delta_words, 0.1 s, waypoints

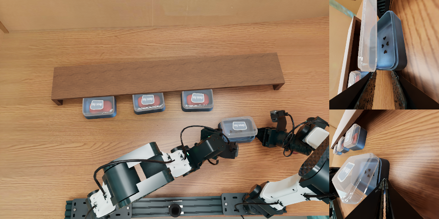R 337 881 241, -59 68 44, 80 58 18, 0. L 197 874 229, 57 58 57, 2 69 -72, 29. Camera 903, -1 94 35, 100 1 0

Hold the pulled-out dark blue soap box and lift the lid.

R left 8 down 9 near 11 tipnear 3 ccw 1 tipleft 1 L right 9 up 3 away 1 tipnear 2 cw 4 tipleft 1 open 19
